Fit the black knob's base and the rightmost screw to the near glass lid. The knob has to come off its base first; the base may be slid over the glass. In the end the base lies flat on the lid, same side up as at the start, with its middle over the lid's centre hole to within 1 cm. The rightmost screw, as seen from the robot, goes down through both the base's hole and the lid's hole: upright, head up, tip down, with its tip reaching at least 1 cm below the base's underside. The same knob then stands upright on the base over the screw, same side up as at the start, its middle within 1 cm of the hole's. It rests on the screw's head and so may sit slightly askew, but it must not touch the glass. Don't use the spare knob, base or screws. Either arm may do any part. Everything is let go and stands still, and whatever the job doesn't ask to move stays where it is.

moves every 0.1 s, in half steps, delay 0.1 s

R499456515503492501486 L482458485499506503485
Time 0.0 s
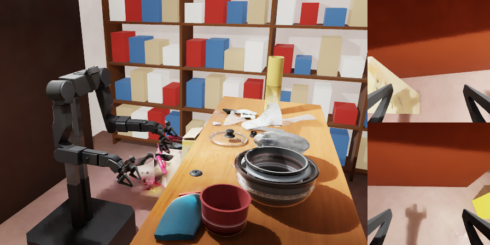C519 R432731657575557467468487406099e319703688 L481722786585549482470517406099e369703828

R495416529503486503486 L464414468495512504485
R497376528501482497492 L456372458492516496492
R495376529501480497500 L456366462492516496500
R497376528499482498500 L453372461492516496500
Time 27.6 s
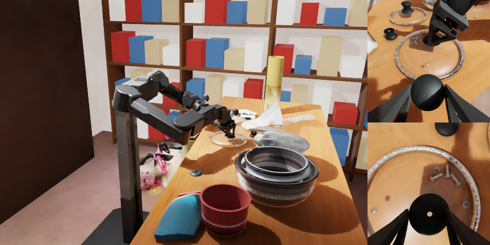C519 R563673694538588527558500418051e495631621 L537662724558550436426500433046e507654828

R492496522
R494496519
R496498512
R496498508
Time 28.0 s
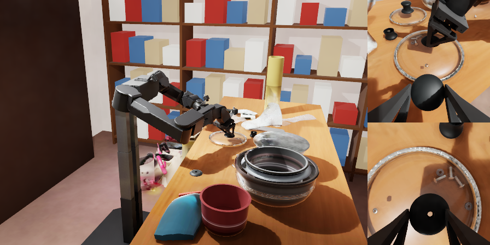C519 R562673696538588527559499419050e495631621 L537662724558550436426500433046e507654828

R498498507
R499498504
hold
hold
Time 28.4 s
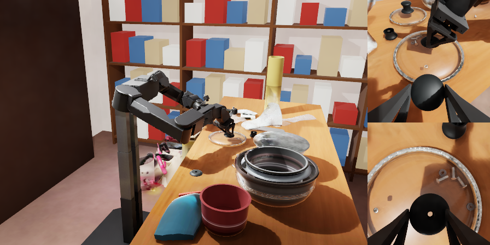C519 R562673696538588528560500420050e495631622 L537662724558550436426500433046e507654828

hold
R500498500500500500525
R500496500500500500525
R501494497501500497515
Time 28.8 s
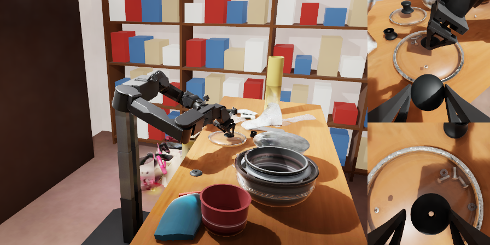C519 R561674697537589528560500420066e495630622 L537662724558550436426500433046e507654828

R501492497
R504494492504502499500
R506496487506502500500
R509498482507504502500
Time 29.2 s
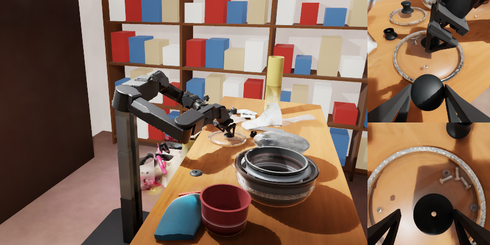C519 R560673698536588530561501421074e495631622 L537662724558550436426500433046e507654828

R511500477507506502500
R513500475507506502500
R510502473504508501500
R510502473502508499500
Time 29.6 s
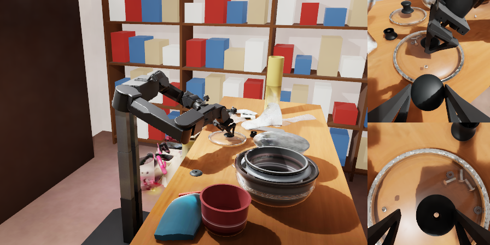C519 R560673699535588532562504422074e495631621 L537662724558550436426500433046e507654828

R509502476502506499500
R509500476
R508500480
R508498491
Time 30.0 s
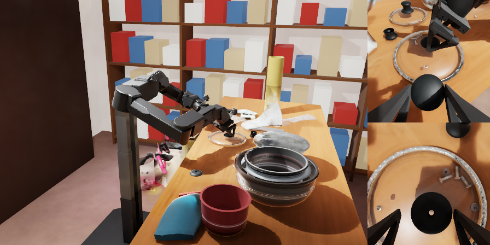C519 R561674696536588532560505420074e494632620 L537662724558550436426500433046e507654828

R503498497
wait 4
R501504497
R503506497
R501508497498500501495
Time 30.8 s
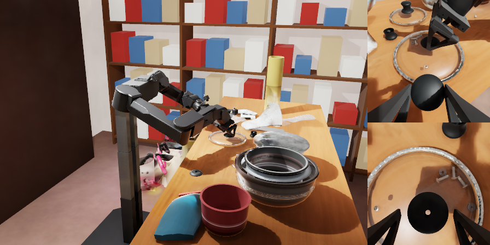C519 R562673696536587532560505420074e494632620 L537662724558550436426500433046e507654828

R501508497498502501495
R500506500
R498506501
R499504503
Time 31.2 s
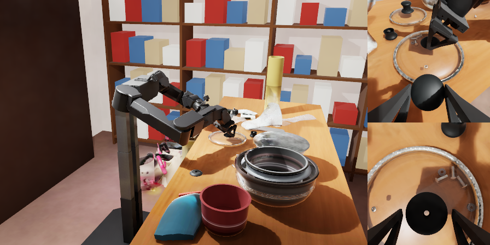C519 R562674695537587532560504420069e494632620 L537662724558550436426500433046e507654828

R500504500
R499504503
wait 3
R499504503
R499506503
R499506503500498500495
R499504503500498500495
R500502500500500500492
R498502501500500500492
R499502503500500500492
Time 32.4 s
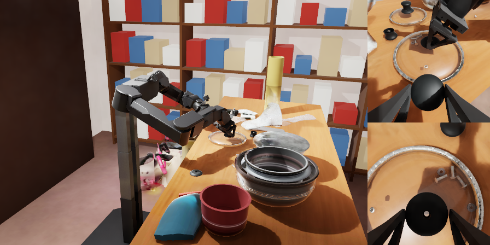C519 R562675695537587532559504420060e494632620 L537662724558550436426500433046e507654828

R499502503500498500492
R499502503500498500495
R498502501501500502495
R500502500501500502506
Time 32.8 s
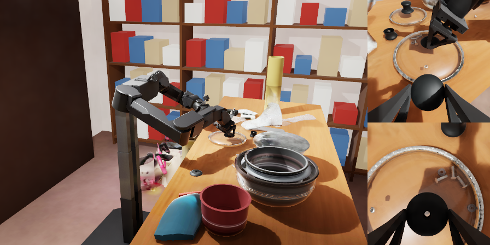C519 R562675695537587532560504420058e494632620 L537662724558550436426500433046e507654828

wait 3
R500496500
R500490500
R497490505497502499500
R496488512496500499500
R493488517
R491490522495496497500
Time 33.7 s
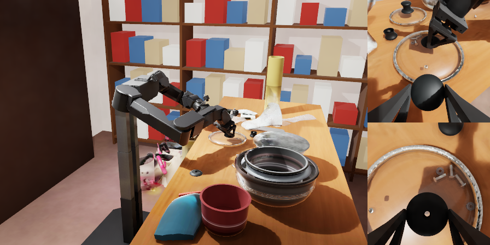C519 R562675695537588531558504419058e494632620 L537662724558550436426500433046e507654828

R489492525494496496500
R487492530494494496500
R489492523495494497500
R491492518497494499500
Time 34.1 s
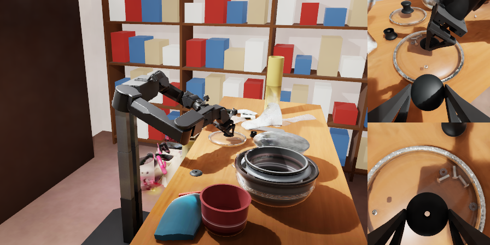C519 R561674697538588528558501418058e495632622 L537662724558550436426500433046e507654828

R496492512
R495492510
R495492510
R495492510
R497492509
R498494507
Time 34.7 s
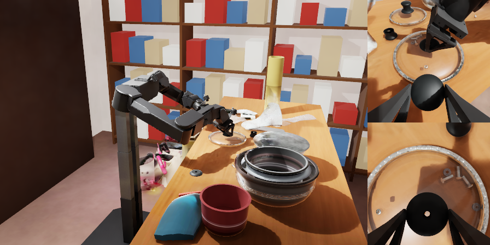C519 R560674698537588528559501419058e496632622 L537662724558550436426500433046e507654828

R501494502
R503494501
R502494499
R502494499
R502496499
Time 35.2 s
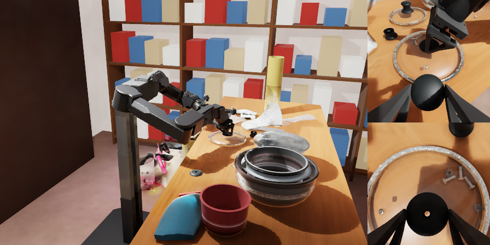C519 R560674699537589528559500420058e496632623 L537662724558550436426500433046e507654828

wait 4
R501498502
R501500504
R502500506
R501502504
R501502502500500500520
R502502499500500500520
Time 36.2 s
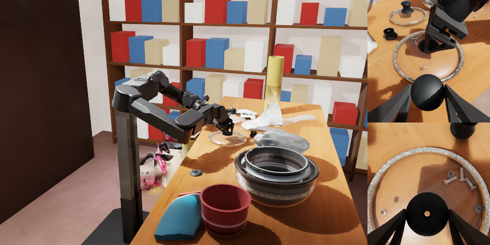C519 R560674700537588528560500420064e496631623 L537662724558550436426500433046e507654828

R502502499500500500514
hold
hold
hold
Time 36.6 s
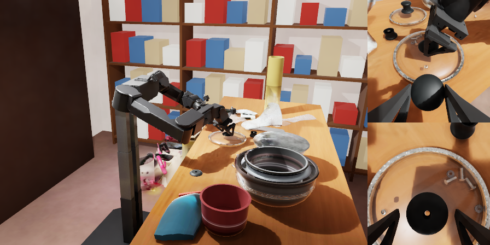C519 R560674700537588528560500420077e496631623 L537662724558550436426500433046e507654828

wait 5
R500486500
R500472500
R499450496492486501495
R499432492484470503495
R505448458482468504492
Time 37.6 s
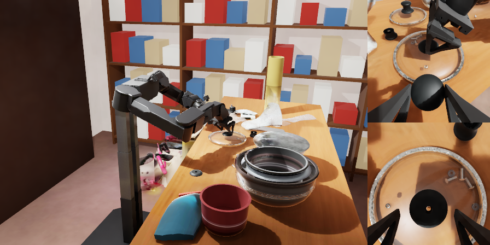C519 R559668699532591526569497428073e496626622 L537662724558550436426500433046e507654828

R508478430482472504492
R505504433489488506492e484456472
R505514420487492506492e482456470
R499506416480480504492
